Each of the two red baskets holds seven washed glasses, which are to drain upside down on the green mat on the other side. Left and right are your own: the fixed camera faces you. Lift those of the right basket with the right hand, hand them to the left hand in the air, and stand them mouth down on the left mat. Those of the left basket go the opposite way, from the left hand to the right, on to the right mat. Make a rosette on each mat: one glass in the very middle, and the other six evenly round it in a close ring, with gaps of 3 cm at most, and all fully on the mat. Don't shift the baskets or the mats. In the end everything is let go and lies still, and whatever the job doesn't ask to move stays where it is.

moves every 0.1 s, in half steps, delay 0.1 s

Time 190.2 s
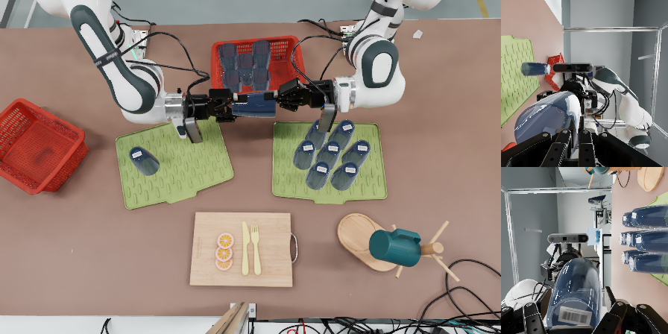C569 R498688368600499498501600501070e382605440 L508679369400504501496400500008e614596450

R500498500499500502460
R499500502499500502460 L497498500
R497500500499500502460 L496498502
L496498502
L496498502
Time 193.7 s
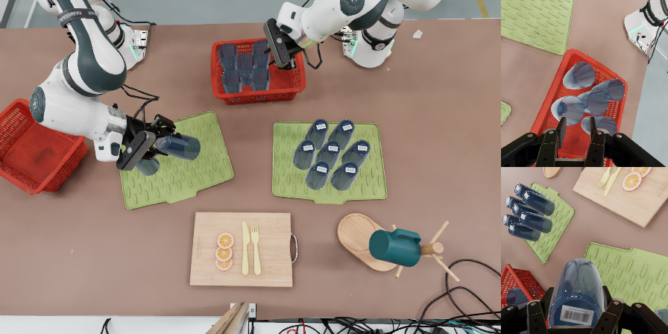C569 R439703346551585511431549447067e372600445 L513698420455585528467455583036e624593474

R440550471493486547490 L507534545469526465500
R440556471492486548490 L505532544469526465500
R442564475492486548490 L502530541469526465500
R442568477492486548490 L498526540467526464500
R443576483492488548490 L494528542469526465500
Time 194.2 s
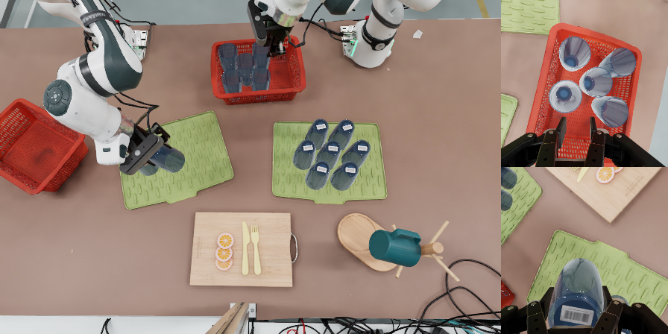C569 R429709340524597505428521434067e374602443 L514704432479597515478480596036e623593478

R443582486491490546490 L490532547472526464500
R448590489497494535490 L488538553480518470500
R452592497499500524490 L484544553489512477500
R455578504503504517490 L487538535496506485500
R454570508505506514490 L489540522498502489500
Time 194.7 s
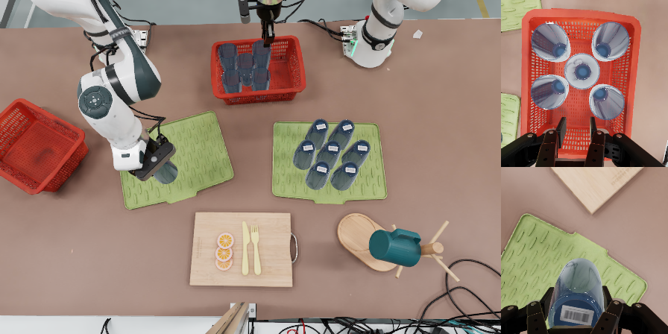C569 R423721336505600498431502427067e379605439 L512708446496600500491499600036e620594480

R459560512505506511490 L488540509499498492500
R462552514506506509490 L487540508499498494500
R464550516506504509490 L485540507
R465542517506504509490 L489536502
R467540515506504509490 L492534494
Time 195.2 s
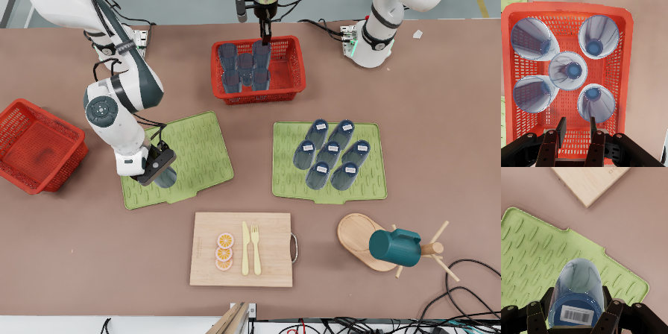C569 R421729335503600498431501428067e380607436 L511713451498600500492499600036e617594479

R467538515506504509490 L495534489
R467536515506504509490 L495536486
R467538515506504509490 L495536486
R467538515507504508490 L497538488
R467534515507504508490 L497532488
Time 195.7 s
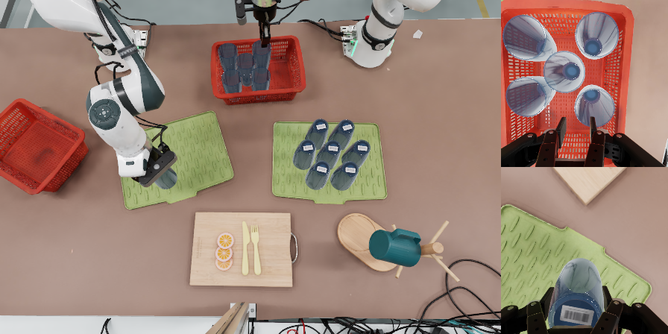C569 R420732335503600497431500428067e380608435 L511716452498600500492499600036e615594477

R468528514507504508490 L497526488
R469524515507504508490 L496520485
R469520515507504508490 L496516485
R469520515507504508490 L495514486
R469520515507504508490 L495510489
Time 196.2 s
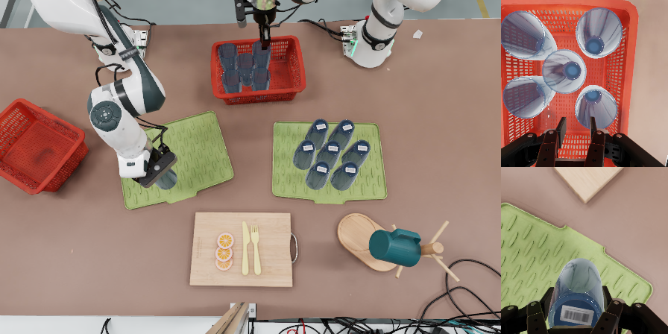C569 R420734336503600498431500428067e381608434 L511719451499600500492500600036e613594475

R473518513505502506490 L494504491
R482512511505502506490 L495498494
R493504510 L495494496
R501498506 L498494499
R503496502 L502496501
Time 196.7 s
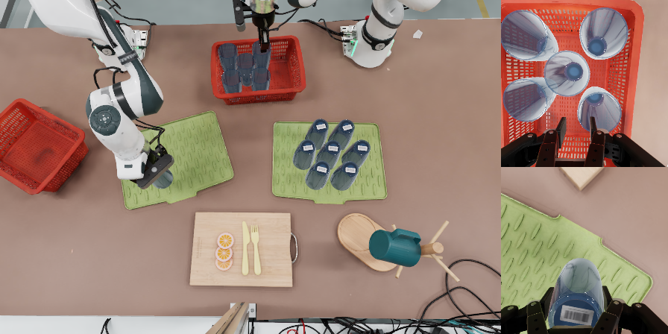C569 R416737337500600500430500429067e381609434 L510720450500600500491500600036e611594474

R504494501 L504498501
R503494500 L504498501
R501494498 L504498501
R500494497 L504498501
R500496497 L504498501
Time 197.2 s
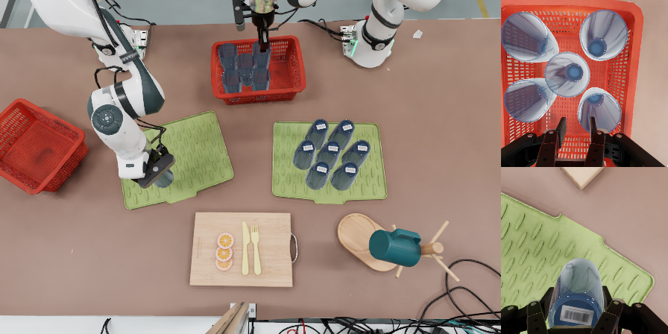C569 R416737338499600501430500429067e381609434 L510720450499600500491500600036e611594474

R500496497 L504498501
hold
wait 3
R501508498 L500512500
R502516497 L500524500
R504522495499500502490 L500540500
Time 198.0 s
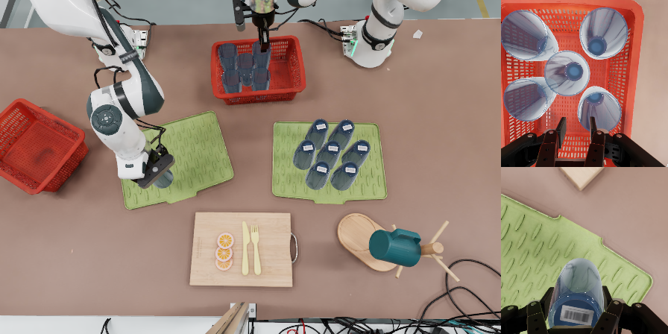C569 R416736337499600500430500429067e381609434 L510720450500600500491500600036e611594473

R504528495 L500556503
R504532495 L498568503
R505534494 L494574505
R506532492 L494572505
R507528490 L492568507
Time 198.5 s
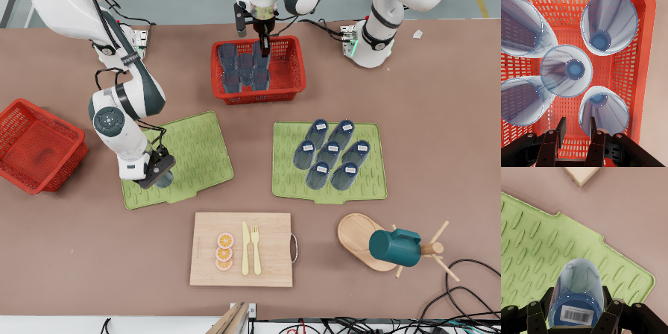C569 R416738338498600501430500429067e382609433 L511727449501600499492501600036e608594470

R507522490 L494558505
R507518490 L494550505
R507516490 L494534505
R508514489 L494524505
R507514490 L495516504
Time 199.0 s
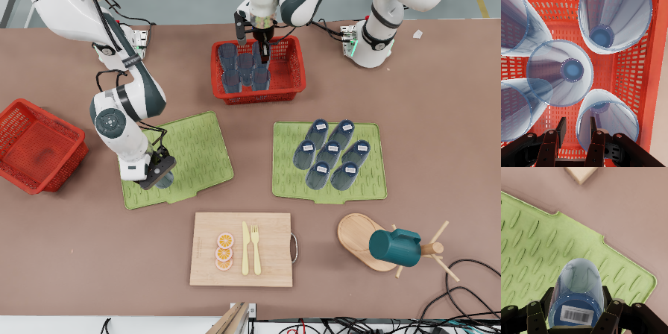C569 R416740338498600501430500429067e382610432 L511735450502600499492501600036e603596465

R506514492 L495512504
R506510495498500499514 L495512504
R504504498498500499513 L495512504
R504490498498500499513 L498512503500498503464
R503478500500500500510 L499510504502498501464
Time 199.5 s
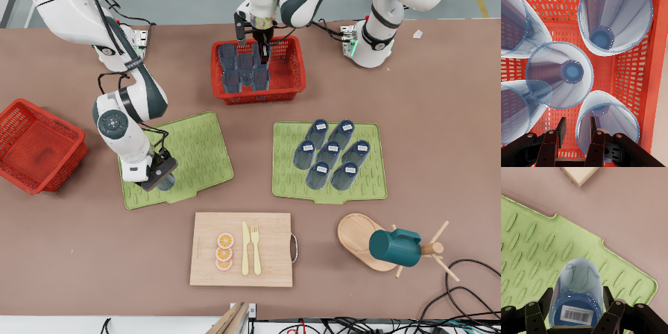C569 R416742336498600500430499429075e383611431 L510736450500600499491501600035e602596464

R502466501 L500506503502498501466
R498454506 L499502502500500500483
R496440512 L500500500500500500492
R494426515 L500500500500500500492
R495410521 L501486498500500500492
